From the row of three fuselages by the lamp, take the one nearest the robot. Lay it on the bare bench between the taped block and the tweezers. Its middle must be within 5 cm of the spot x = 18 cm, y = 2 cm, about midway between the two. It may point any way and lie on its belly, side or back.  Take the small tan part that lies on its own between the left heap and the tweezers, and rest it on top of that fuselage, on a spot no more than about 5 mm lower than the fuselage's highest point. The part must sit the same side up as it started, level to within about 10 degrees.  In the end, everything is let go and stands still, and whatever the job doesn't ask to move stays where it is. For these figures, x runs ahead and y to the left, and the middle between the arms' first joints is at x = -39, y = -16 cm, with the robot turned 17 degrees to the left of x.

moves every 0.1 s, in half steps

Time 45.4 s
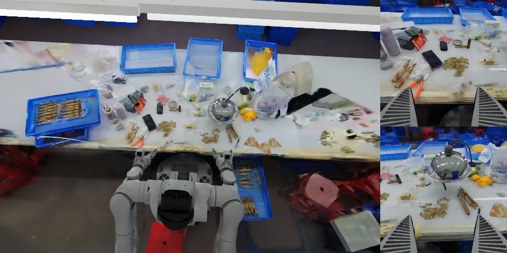C563 R565842381502559581600502496119e539789234 L434846383504566575600498496118e423785236

R502504502e500504504
R507518512498498498500e503512514
R513538525498496496500e508524532
R522554539496496494500e510534548
R529564551496494494500e513542563
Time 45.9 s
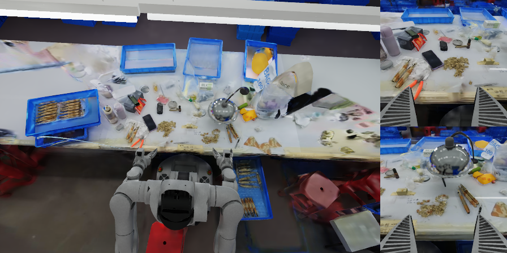C563 R568851386501561579600499499119e541794241 L434846383504566575600498496118e423785236

R535572562494494494500e516548579
R542578572492494492500e519548593
R546578580492494492500e521546605
R550576586490494495500e522540615
R553570591490492495500e522534625
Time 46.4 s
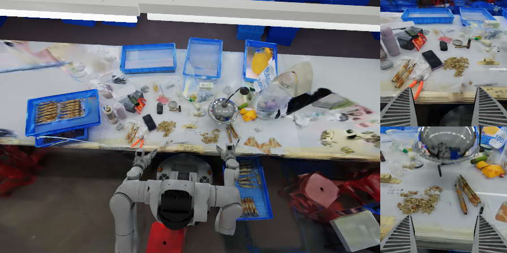C563 R579874403500569573600494506119e545804265 L434846383504566575600498496118e423785236

R553560593490492497500e525524629
R551550592488494499500e525512631
R548540588488496499500e523502631
R544530582488496501500e522492627
R538520574488494503500e522484619
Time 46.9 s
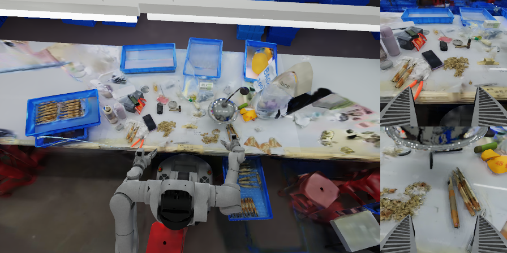C563 R590888421496578563599495512119e551806295 L434846383504566575600498496118e423785236

R532508568490496503500e522476611
R523500561490496505500e517472597
R517496549492496504500e516472585
R512492541494498504500e513474565
R506492530494498504500e511478550
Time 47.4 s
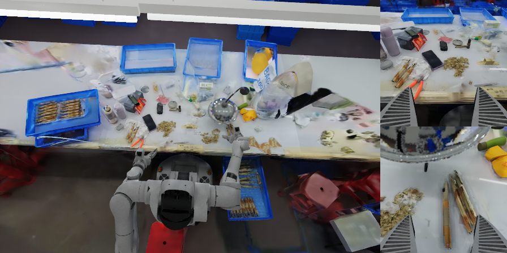C563 R594890431491583556599500516119e555800316 L434846383504566575600498496118e423785236

R507492520e506486532
R506494510e503494512
R502498502
hold
hold
hold
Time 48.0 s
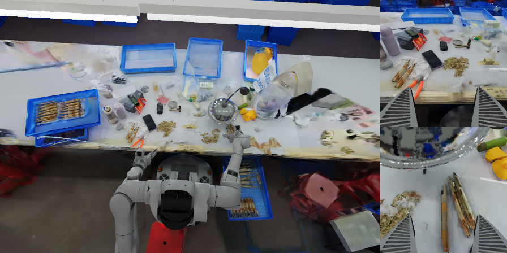C563 R595889433491583555599500516119e556799319 L434846383504566575600498496118e423785236

R500502504500498500460
R500506504500498500460
R498506506500498500460
R496504508502498500460
R498504508502498500464
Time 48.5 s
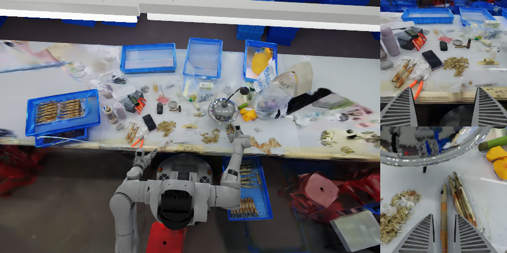C563 R595891433490583555598500518035e556798320 L434846383504566575600498496118e423785236

R498506506500498500488
R500506506
R500504508
R498504506
R498506506
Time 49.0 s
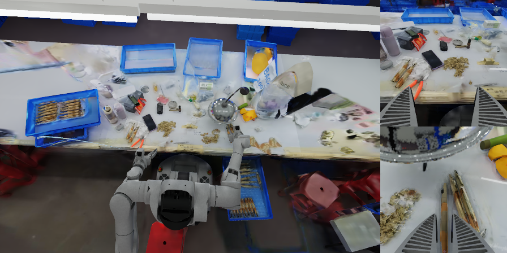C563 R595893434490583554598500518028e556798321 L434846383504566575600498496118e423785236

R498506504
R500504504
R500506504
R500506504
R498506504
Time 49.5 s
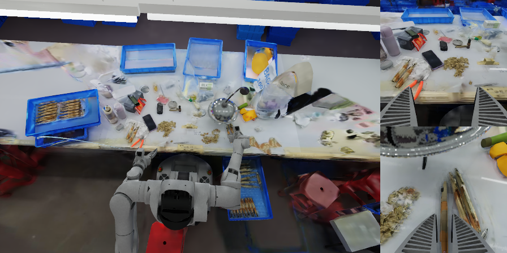C563 R595895434490584554598500518028e557797321 L434846383504566575600498496118e423785236

R498504504
R498506504
R500506504
R498506504
R498506506
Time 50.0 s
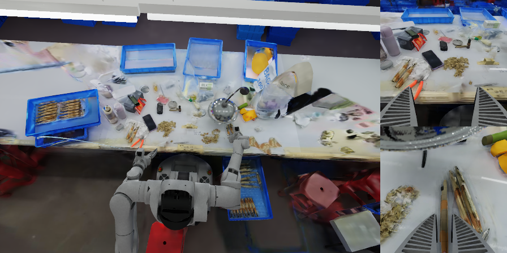C563 R595897434490584554598500518028e557797322 L434846383504566575600498496118e423785236

R498506506
R500506504
R500506504
R500504504
R500502504
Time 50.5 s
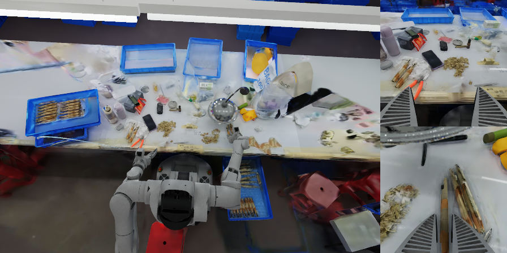C563 R595899434490583554598500519028e557797323 L434846383504566575600498496118e423785236

R500504504
R500504504
R500502504
R500502504
R500500504
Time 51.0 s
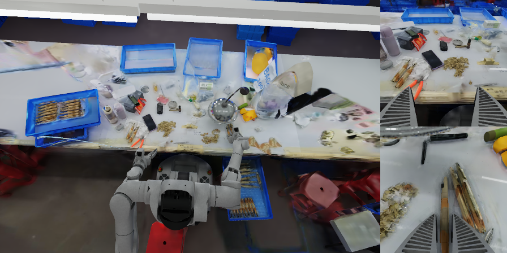C563 R595900434490584554598500519028e557796323 L434846383504566575600498496118e423785236

R500498504
R500498504
R500498504
R500496504
R500496504
R500498504
R500498504
R500496504
R500496504
R500498504
R500498504
R500496504
R500496504
R500498504
R500498504
R500496504
R500498504
R500498504
R500496504
R500496504
R500498504
R500498504
R500496504
R500496504
R500498504502500500495
R500498504502500500495
R500498502500500502490
R500498500500500502490
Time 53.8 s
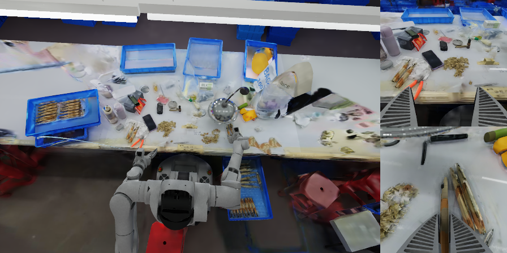C563 R595900434490583554598500519018e557796323 L434846383504566575600498496118e423785236

R500498502500500500490
R500498502500500500492
R500498502500500500495
R500498502502500500495
R490462495502496500505
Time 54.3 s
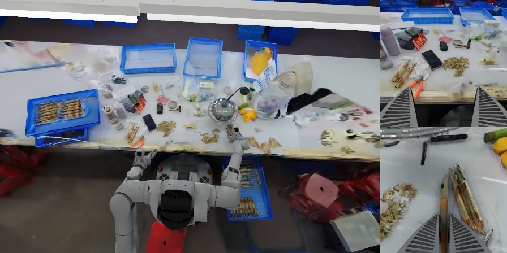C563 R594898434489583555598500519016e557797322 L434846383504566575600498496118e423785236

R479426483500492500500
R462432464498480500500
R449446450500472500500
R447454443500468498500
R443458443498468496500
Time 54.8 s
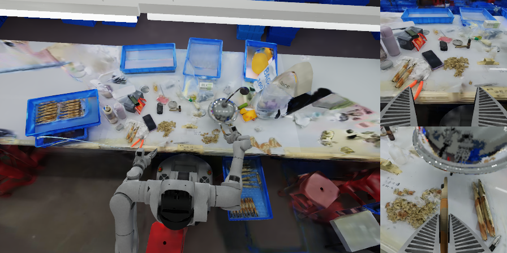C563 R581881426476582551591501541016e559802310 L434846383504566575600498496118e423785236

R472478463498482496500
R499498486
R504504494
R502502496
R502504496
R502502496
R502502496
R502502496
R502504498
R502504498
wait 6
R476506505500496502500e494500504
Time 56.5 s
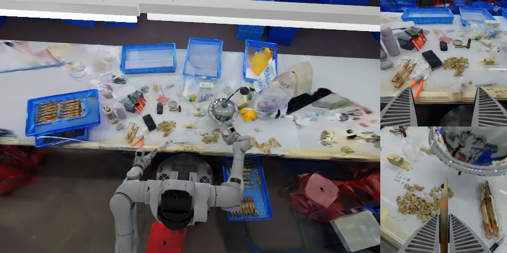C563 R578880423475583549589500545016e560803307 L434846383504566575600498496118e423785236

R413524524498484504500e481496521
R334536546500470506500e464490542
R279536557502462508500e451484557
R256534550502456506500e445476565
R268524538502456502500e445470567
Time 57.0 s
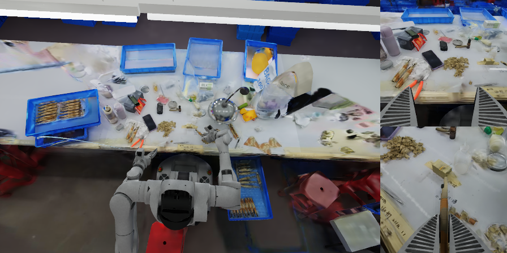C563 R530893430459583537570504571016e551800316 L434846383504566575600498496118e423785236

R303512526504460498500e451468559
R353504517506468498500e460472546
R415496514506482500500e475482529
R465492512502494500500e491490514
R488492509
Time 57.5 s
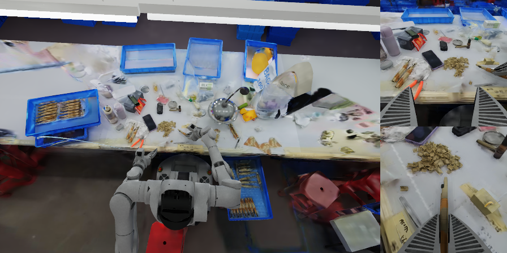C563 R504895432454583530555501583016e544795324 L434846383504566575600498496118e423785236

R496494508
R498496504
R496494504
R496494504
R496494504
R496494504
R496494504
R496496502
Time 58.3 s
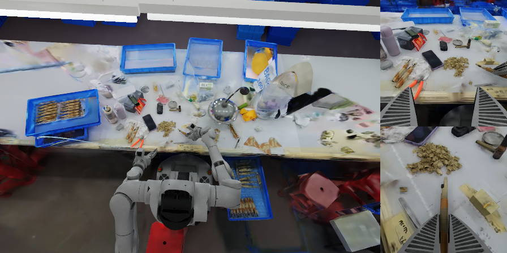C563 R504895433454583530556501583016e544795325 L434846383504566575600498496118e423785236

R498496502
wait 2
R498502500
R498506500
R500510500
R498510500
R498508502
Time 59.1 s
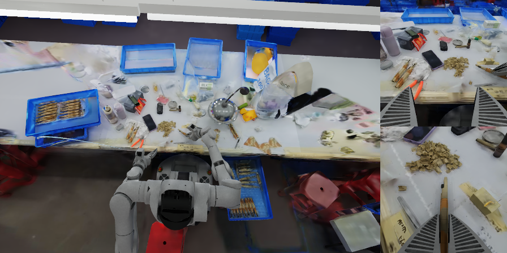C563 R504897433454583530556501583016e543795325 L434846383504566575600498496118e423785236

R496508502
R496508502
R498508502
R498508502
R498508502
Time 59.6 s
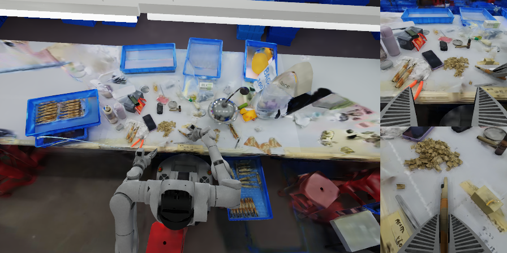C563 R504899433454584530556501583016e543794326 L434846383504566575600498496118e423785236

R496504500
R498502502
R498504502
R498504502
hold
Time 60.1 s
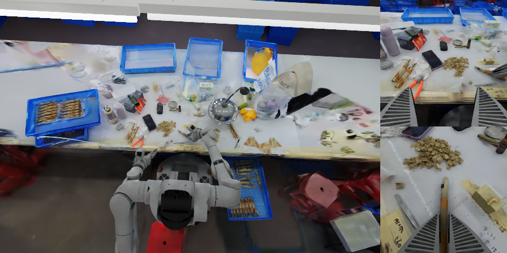C563 R504900433454584530555501583016e542794327 L434846383504566575600498496118e423785236

R498500502
R498502502
hold
R498502500
R498504500
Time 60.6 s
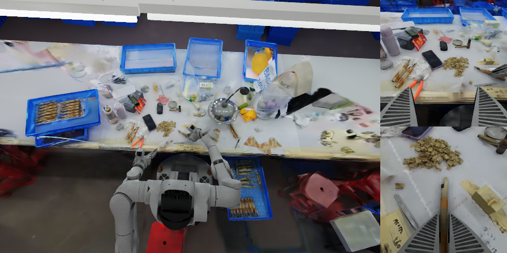C563 R504900433454583530555500583016e542793327 L434846383504566575600498496118e423785236

R498504500
R500500500
R500500500
hold
hold
R500500500500500500520
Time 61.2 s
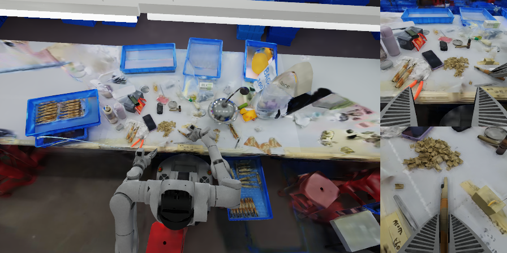C563 R504900433454583530555500583020e542793328 L434846383504566575600498496118e423785236

R500500500500500500520
R500500500500500500513
hold
R500492500
R500486500
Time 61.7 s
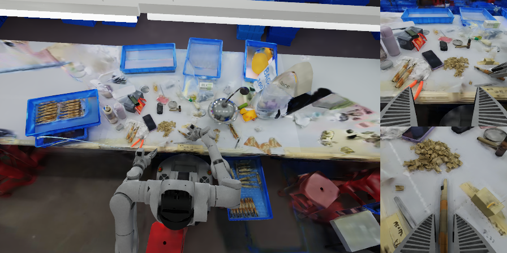C563 R503899434453583531555500583035e542793327 L434846383504566575600498496118e423785236

R498462494
R493442486
R495464488
R500496492
R504508492
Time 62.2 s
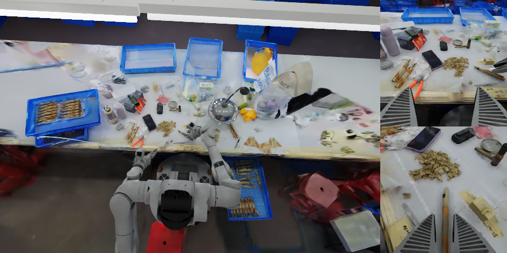C563 R502890433453583531556500583035e544796324 L434846383504566575600498496118e423785236

R502506494
R502506494
R502506494
R502506494
R502506494
R502504496
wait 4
R478500499e496500500
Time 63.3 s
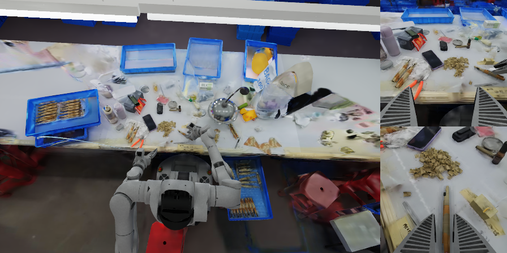C563 R502891432454583530555500583035e543796323 L434846383504566575600498496118e423785236

R424498494502498502500e486498499
R371494484502498504500e476498499
R356496469502496502500e472496497
R378502460500496500500e476496499
R422500470e486496501
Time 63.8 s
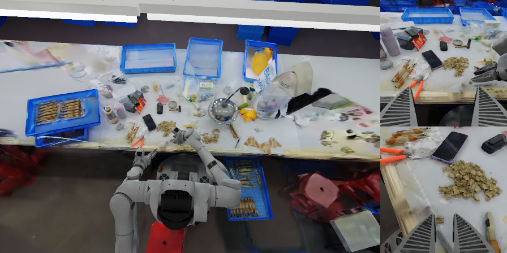C563 R472893423452583529552501585035e539796322 L434846383504566575600498496118e423785236

R472496493e494496504
R494494506
R496492508
R496494506
R498496504
R498496504
R498496504
R498496504
R498496504
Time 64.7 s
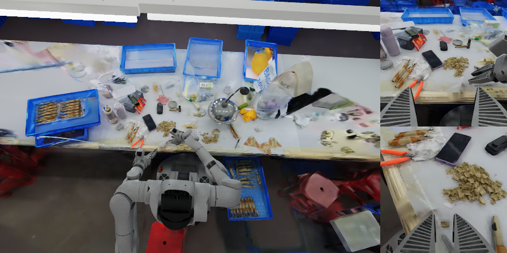C563 R470893422452583529552501585035e538796322 L434846383504566575600498496118e423785236

R498496504
R498498504
R500498502
hold
hold
R500504500498500498500
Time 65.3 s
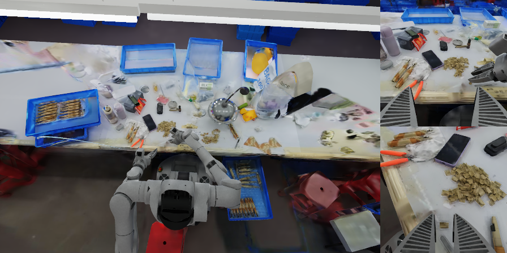C563 R470893423452583529553500585035e538796322 L434846383504566575600498496118e423785236

R500508500498502496500
R498508500498502494500
R500508500498502496500
R502508502498502496500
R504510502
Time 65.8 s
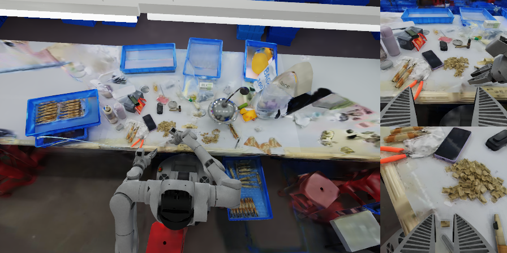C563 R470895422455585528554501584035e535794324 L434846383504566575600498496118e423785236

R502508504
R502508504500502498500
R500508504
R498508502
R500508502
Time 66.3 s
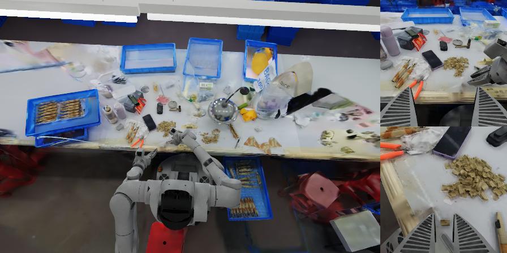C563 R470897422457586528555501584035e533793324 L434846383504566575600498496118e423785236

R500508504
R500508504
R500506504
R498506504
R498506504
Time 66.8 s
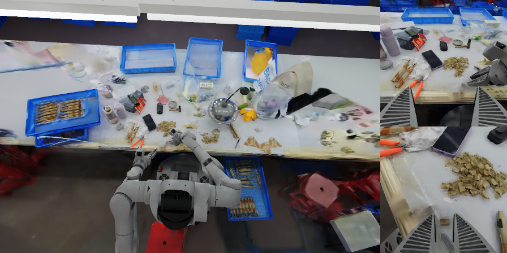C563 R471900422457586528555500584035e533793325 L434846383504566575600498496118e423785236

R498504504
R500502504
R498502502
R498502502
R498502502
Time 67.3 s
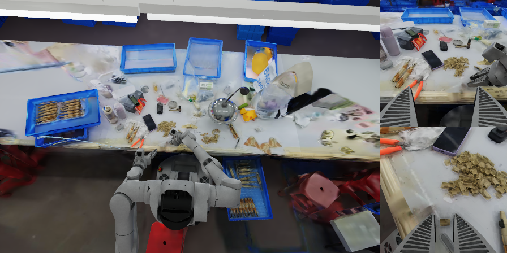C563 R471901422457586528555500584035e532792325 L434846383504566575600498496118e423785236

hold
R500500504
R500500504
R498500504
R498500504
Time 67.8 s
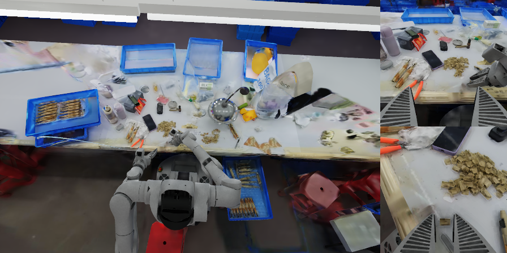C563 R471901422457586528555500584035e532792325 L434846383504566575600498496118e423785236

R498500504
R500500500
hold
hold
R502504498
